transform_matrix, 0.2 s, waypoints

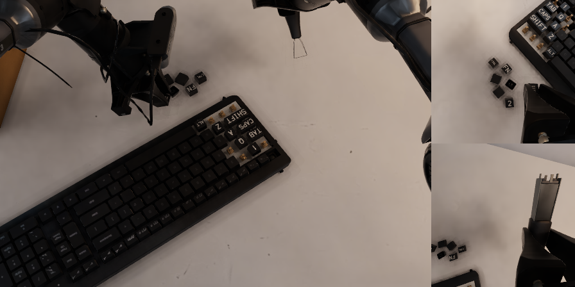R 556 -67 109, 54 19 -82, 34 -94 0, 24. L 420 116 41, -4 -45 -89, -100 7 1, 14. Camera 21 -1 674, 45 4 -89, 6 -100 -2
right matrix: 0.769 0.338 0.542 0.556 0.277 -0.941 0.193 -0.067 0.576 0.002 -0.818 0.109; gripper: 0.024
left matrix: -0.055 -0.998 -0.039 0.420 -0.890 0.067 -0.451 0.116 0.452 0.010 -0.892 0.041; gripper: 0.014

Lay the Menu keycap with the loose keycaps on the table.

right matrix: 0.769 0.341 0.541 0.556 0.282 -0.940 0.192 -0.067 0.574 0.005 -0.819 0.108; gripper: 0.000
left matrix: -0.043 -0.998 -0.039 0.420 -0.888 0.056 -0.456 0.119 0.458 0.015 -0.889 0.021; gripper: 0.012
